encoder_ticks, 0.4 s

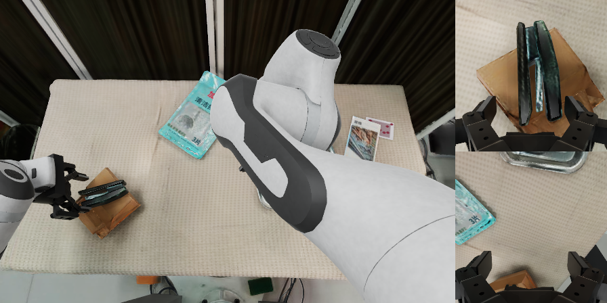R joints -6 -5 24 -132 26 123 25, 443 -29 244, -14 31 -94, -92 -39 0, 82. L joints -1 -4 28 -157 -39 144 87, 354 361 99, 12 -38 -92, -95 -30 0, 75. Camera 183 -21 892, 37 2 -93, 6 -100 1
1982,1993,2325,546,2345,3448,2332,82,2032,2007,2363,263,1610,3681,3039,75

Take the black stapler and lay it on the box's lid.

1982,1993,2325,546,2345,3448,2332,83,2119,1828,2361,280,1819,3527,2874,85
